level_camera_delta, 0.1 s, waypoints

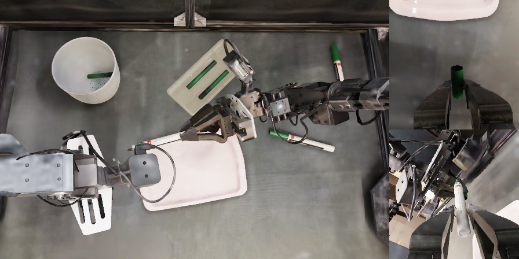R -10 575 139, -95 -3 -32, -21 82 54, 13. L -168 621 43, -3 100 -2, 25 -1 -97, 12. Camera 703, 1 97 25, 100 -1 0

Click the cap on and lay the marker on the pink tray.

R500500500500500500487 L501476518501501495488
